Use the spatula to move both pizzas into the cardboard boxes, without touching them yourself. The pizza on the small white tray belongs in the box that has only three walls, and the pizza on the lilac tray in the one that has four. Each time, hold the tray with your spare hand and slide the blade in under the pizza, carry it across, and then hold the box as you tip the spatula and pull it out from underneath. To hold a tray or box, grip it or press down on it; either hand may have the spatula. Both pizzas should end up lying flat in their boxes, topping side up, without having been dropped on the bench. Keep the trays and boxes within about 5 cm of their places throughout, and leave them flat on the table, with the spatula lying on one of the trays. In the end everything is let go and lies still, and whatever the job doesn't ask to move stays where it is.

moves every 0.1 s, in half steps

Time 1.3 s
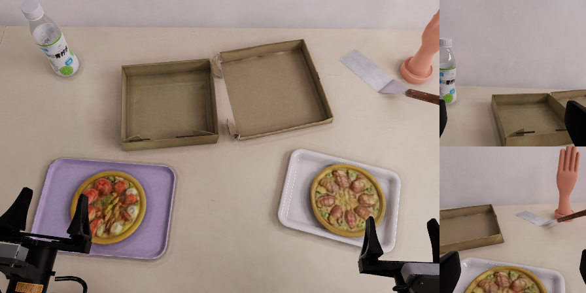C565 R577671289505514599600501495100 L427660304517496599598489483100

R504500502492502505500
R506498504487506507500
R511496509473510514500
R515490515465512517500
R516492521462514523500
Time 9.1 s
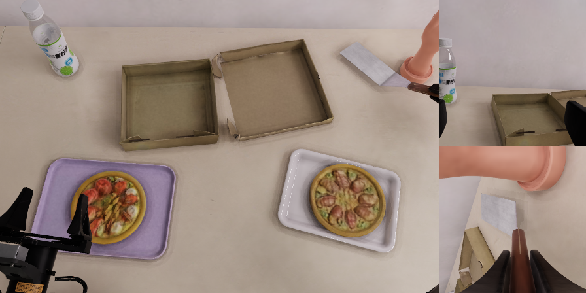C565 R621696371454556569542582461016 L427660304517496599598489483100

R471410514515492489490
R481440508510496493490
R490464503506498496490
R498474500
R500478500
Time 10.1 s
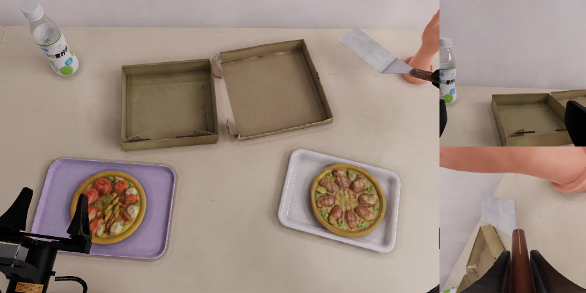C565 R619687373455555570546582466016 L427660304517496599598489483100

hold
hold
R480492500498498500490
R460484499496498500490
R436476499492496501490
R422476498490496499490
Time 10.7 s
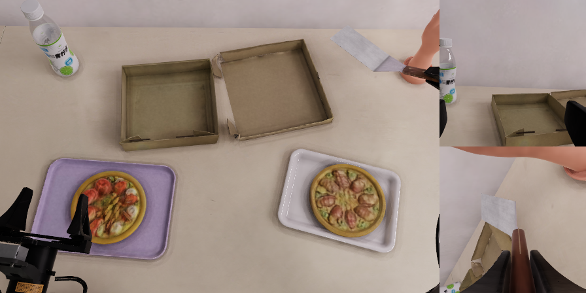C565 R611683373453556568547582466016 L427660304517496599598489483100

R421478496488496497490
R423480492488498495490
R425480490488500495490
R427482488488500495490
R429482486490500495490
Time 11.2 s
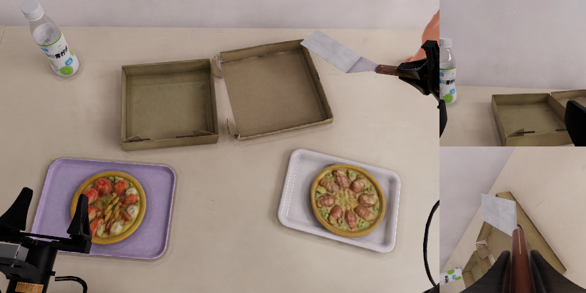C565 R594676370450562561550578462016 L427660304517496599598489483100

R428482482490500495490
R430482479490500495490
R432484475492502495490
R432484471491502493490
R434484471493502492490
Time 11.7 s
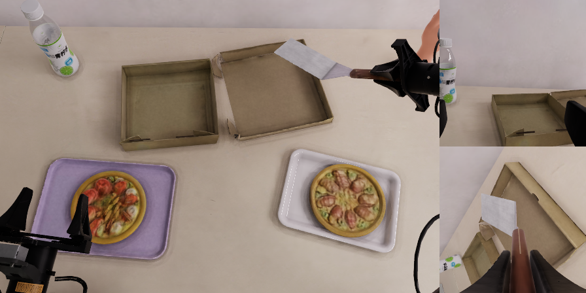C565 R579671365450566556553575459016 L427660304517496599598489483100

R436484471493502492490
R437486469493502492490
R439486465493502492490
R441488460495502492490
R443488458498502494490
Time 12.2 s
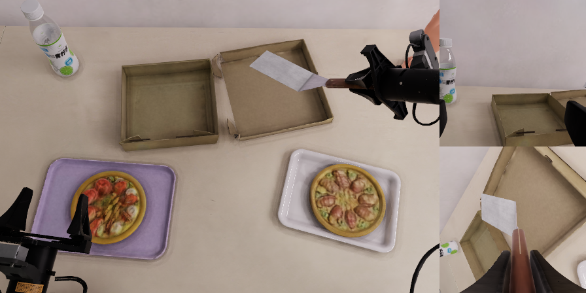C565 R562666355451571551557570457015 L427660304517496599598489483100

R445488458498504494490
R446488456497504492490
R446488454499504492490
R450490452499502492490 L504500506492502501500
R452494450500502494490 L507500510484504503500
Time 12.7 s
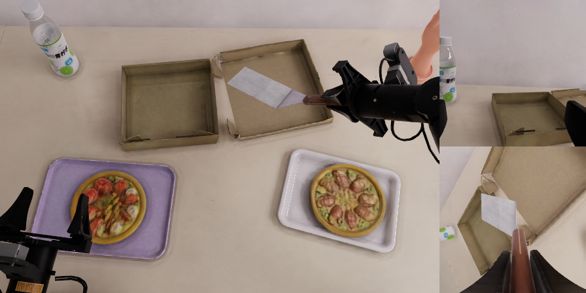C565 R550662345453573549559568456015 L427660304517497599598489483100

R452496448500502494490 L515500517470508506500
R452500448502504494490 L522500522461512509500
R454502447502504494490 L528508528457512511500
R456506449502504494490 L528518528455514514500
R456508449502502494490 L530526528453514514500
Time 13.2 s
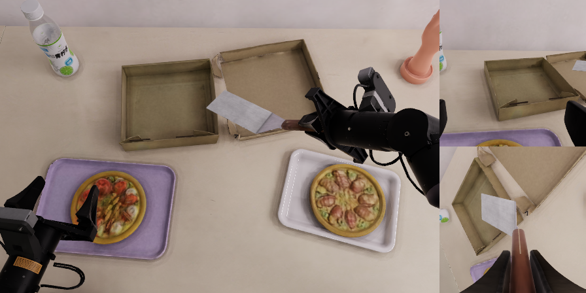C565 R536661329454576546562565456015 L431663309523527593597491479100

R456512449502502494490 L530532526453512514500
R458514449502502494490 L532536526455514516500
R458516449502502494490 L534540523455514514500
R458518449504500496490 L536542521455514514500
R458518449504500496490 L536542519455514514500
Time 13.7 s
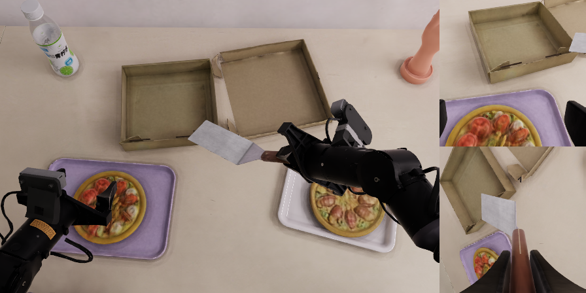C565 R526664315455578543565562456015 L437672314525559577596493473100

R458520449504498498490 L538544519455514516500
R458520449 L540546519455514516500
R460522451506498498490 L542548519455514518500
R460522451506496500490 L542548519455514518500
R460522449506494500490 L544548519455514518500
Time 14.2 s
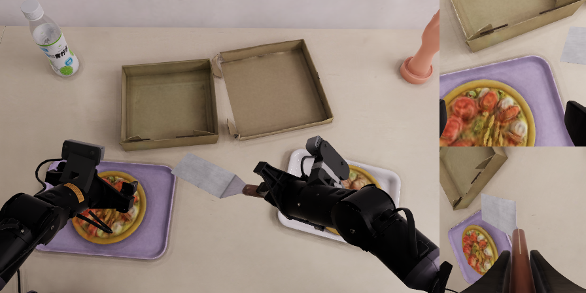C565 R517669300454580539568560458015 L445683318522584550594496466100

R460520447506494502490 L546550519455516520500
R460520447508494503490 L552552520455516518472
R462518447508492505490 L556554522457518517472
R466514452508492505490 L560554523459518517460
R471510458507492508490 L562554523461516517468
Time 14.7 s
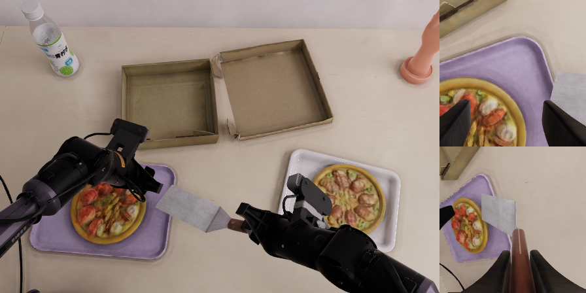C565 R510674286452580536571560462015 L455695324513597520590497457055

R473506468507492508490 L554550518469514514460
R476504474506492506490 L547548512475512512473
R478502480506494506490 L535542507483508507477
R479500486506494504490 L526538504486506503487
R477500492504494500490 L516536499492504501484
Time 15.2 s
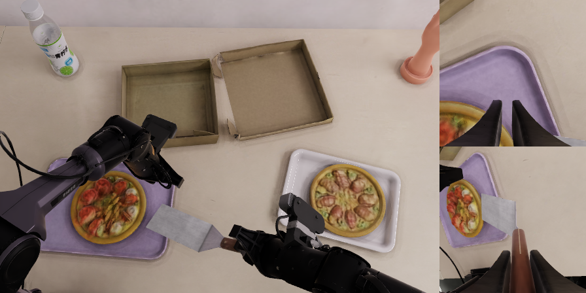C565 R508676279449579533571561465015 L461704327506600505588497453011

R476498496504496498490 L512532499494504500489
R474498500504496496490 L512526499
R476498504502496494490 L510522497
R481500508502496494490 L508520497
R483500511502498494490 L508520495
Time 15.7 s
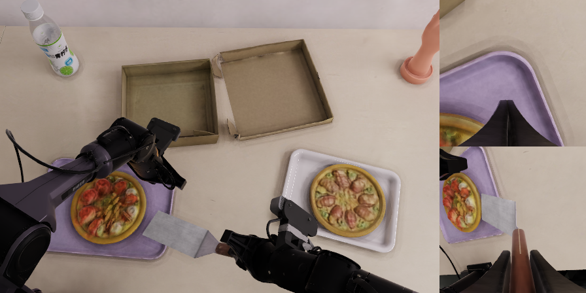C565 R505676277451581531574558465015 L462709327506600503588497452000

R481500512502498494490 L506520494
R481500512502498494490 L506520494
R483500511 L506516494
R487500513 L506510496
R489500513 L506506496
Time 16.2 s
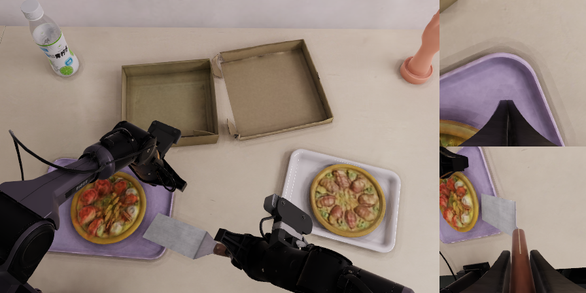C565 R504675277453583529576555465015 L462712327506600503587497452000

R489500513 L506504494
R489500511 L506504494
R491500509 L506504494
R493498509 L506502496
R494496506 L504502498
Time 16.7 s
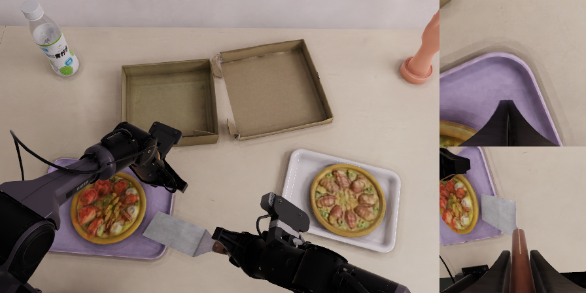C565 R503676278454584530577554466015 L463712326506600503587496451000

R494496502
R498498500
hold
hold
hold
R500508500 L502510500
